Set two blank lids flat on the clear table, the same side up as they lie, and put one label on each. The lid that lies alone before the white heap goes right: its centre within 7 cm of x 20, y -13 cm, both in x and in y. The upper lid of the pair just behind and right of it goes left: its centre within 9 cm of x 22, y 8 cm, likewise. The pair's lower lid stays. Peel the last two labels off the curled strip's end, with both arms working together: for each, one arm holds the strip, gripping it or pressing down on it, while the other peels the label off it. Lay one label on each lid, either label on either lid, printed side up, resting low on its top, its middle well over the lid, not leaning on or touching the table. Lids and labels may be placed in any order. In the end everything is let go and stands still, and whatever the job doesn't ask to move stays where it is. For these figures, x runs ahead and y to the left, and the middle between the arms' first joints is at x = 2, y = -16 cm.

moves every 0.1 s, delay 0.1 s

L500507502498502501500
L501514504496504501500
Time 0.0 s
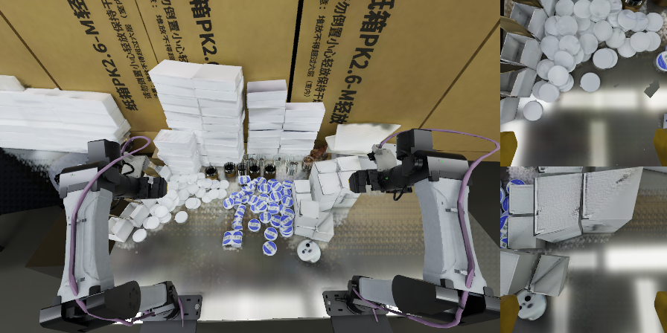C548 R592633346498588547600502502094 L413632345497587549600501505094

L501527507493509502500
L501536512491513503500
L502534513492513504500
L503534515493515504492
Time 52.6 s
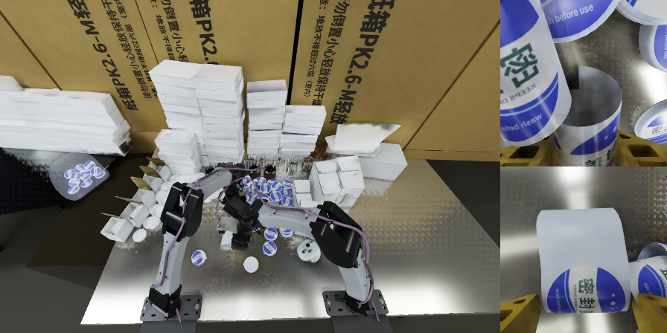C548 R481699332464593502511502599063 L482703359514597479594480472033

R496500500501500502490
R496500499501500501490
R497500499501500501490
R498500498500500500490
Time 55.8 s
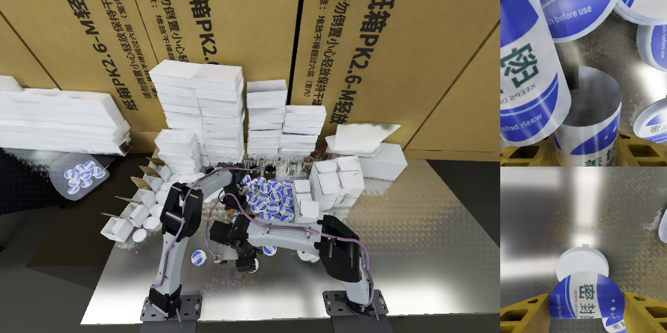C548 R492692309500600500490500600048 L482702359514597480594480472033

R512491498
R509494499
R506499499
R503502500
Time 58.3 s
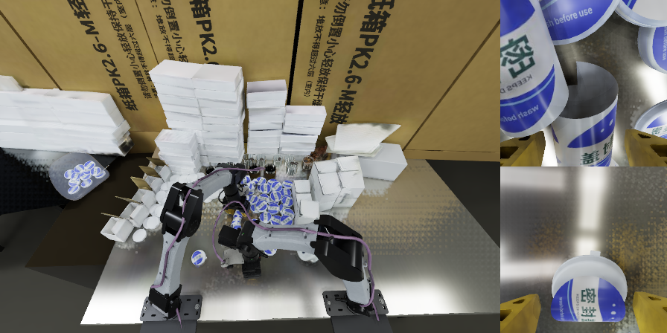C548 R495703308498600496488504599064 L482703359514597480594480472054

R505470501500501502500 L496471505
R508452502500502504500 L495457508
R518439504501505512512 L482452500501498500505
R526432505503507518512 L469454488500497501505
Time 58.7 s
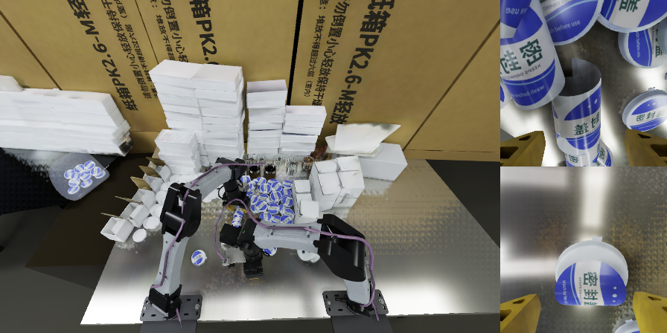C548 R498699309498600495490505599067 L482696362515597482594480472055

R531439504503508519515 L459463474500496502509
R529452502502507517509 L459464472502496502507
R523464501501506515505 L462469473504496502500
R522470501500505514508 L463474477506497502508
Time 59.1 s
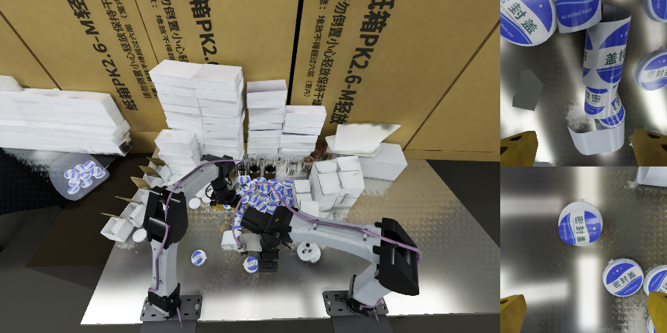C548 R507681311480598498498501600084 L472686355516597481596480478065

R520468502501505515508 L462478478506496502507
R517466502502504516500 L463479480507496502500
R512470501502502513500 L463478482508496502507
R508476500502501510500 L463477482508497502507
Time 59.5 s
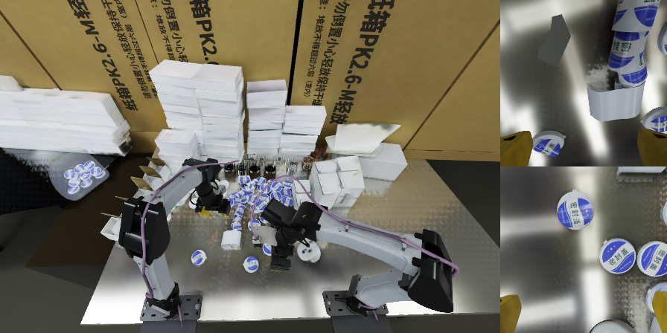C548 R515673312467595500506502600092 L461681346516597484597481484074

R506483499502500508500 L463478482507497503500
R505489498501499505500 L462479480507497503508
R503491498501499504500 L462480476505497503507
R500491498502498503500 L462481474504497503500
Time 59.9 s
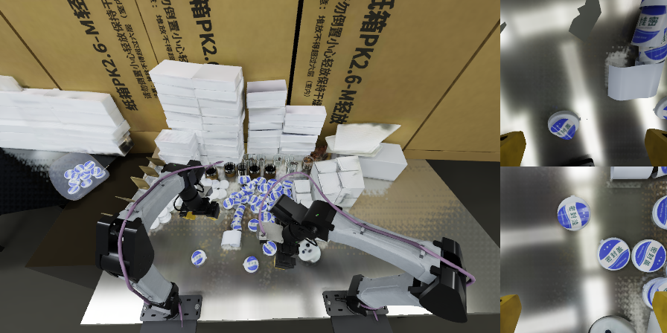C548 R517670312462592501507502600092 L450675340517598491598482489084

R500492498502498503500 L465482476504498503507
R500492498502499503500 L470485478503499503507
R500492499502499503500 L475487481503500503500
R500493499502499502500 L479489483502501503500
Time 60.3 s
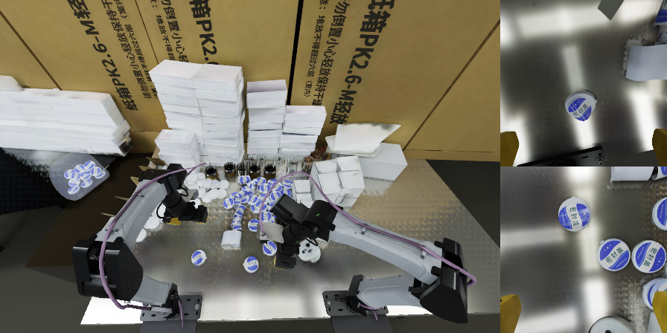C548 R517669312461592501507502600092 L440671334517598495598483493092

R500496499 L482491486502501503500
L485492488501501503500
L487493489501501503500
L487493490501501503500
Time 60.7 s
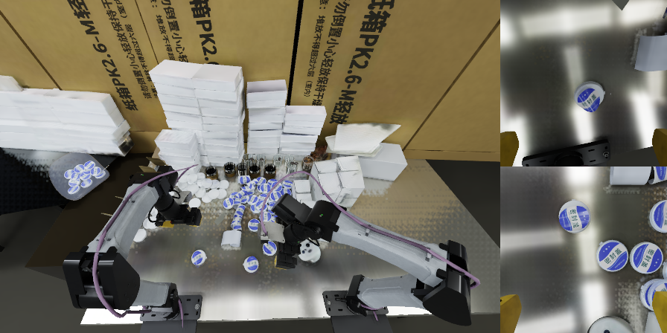C548 R517668312460592502506501600092 L436669331516599496598484494092

L488493490502500503500
L488492490502500503500
L488493490502500503500
L490494492
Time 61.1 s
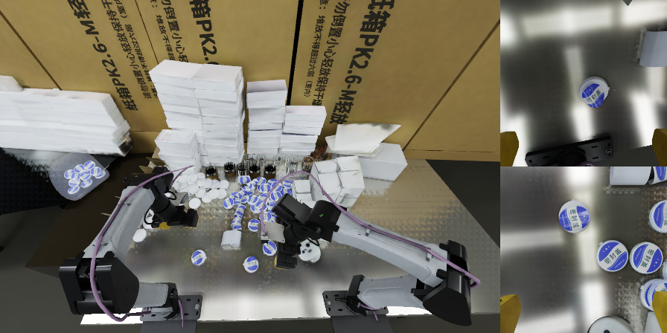C548 R517668312460591502506501600092 L434668329516599497599484495092

L493495494
L495496495
L495496496
L495496496
L495496496
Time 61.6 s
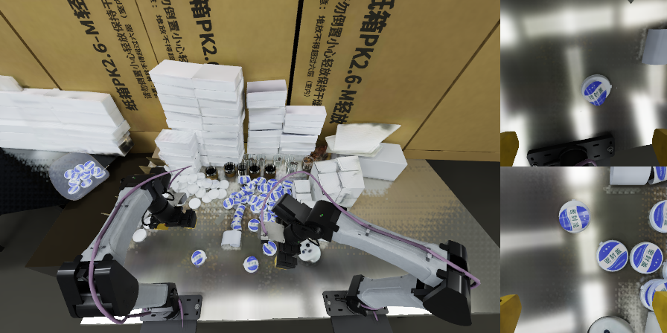C548 R517668312460591502506501600092 L433667328515599498599485495092

L496497497
L497498498
L498499499
hold
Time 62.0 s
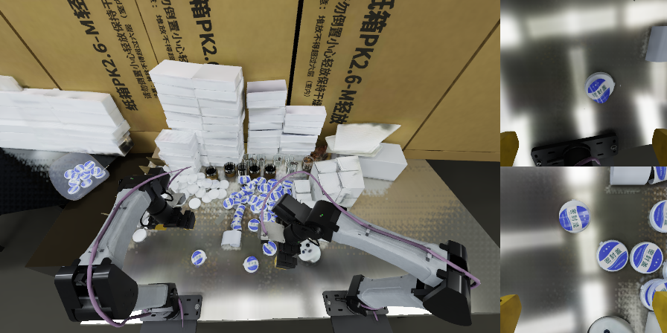C548 R517668312460591502506501600092 L432667328513599498599486494092

hold
hold
hold
hold
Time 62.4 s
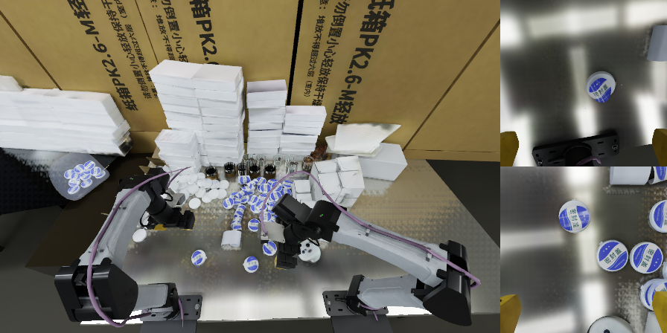C548 R517668312460592502507501600092 L431667327513599498599487494092

hold
hold
hold
hold
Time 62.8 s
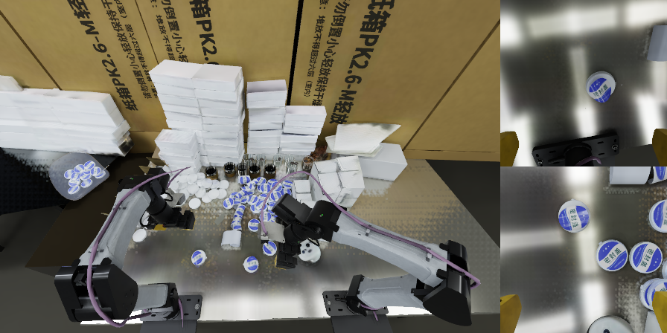C548 R517668312460592502507501600092 L431667327513599498599487494092

hold
hold
hold
hold
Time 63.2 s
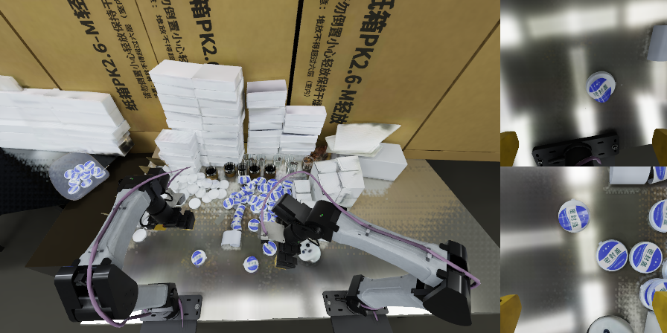C548 R517668312460592502507501600092 L431667327513599498599487494092

done
